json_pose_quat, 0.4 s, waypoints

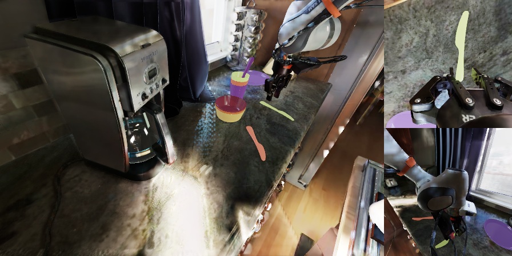R 472 -227 51, 2 -2 -100, 28 96 -1, 45. Camera 258 541 428, 52 -60 -61, -75 -67 1
{"arm": {"position": [0.472, -0.227, 0.051], "rotation": [0.013, 0.140, 0.990, -0.008], "gripper": 0.045}}

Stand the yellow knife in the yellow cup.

{"arm": {"position": [0.478, -0.227, 0.043], "rotation": [-0.002, 0.131, 0.991, -0.001], "gripper": 0.044}}
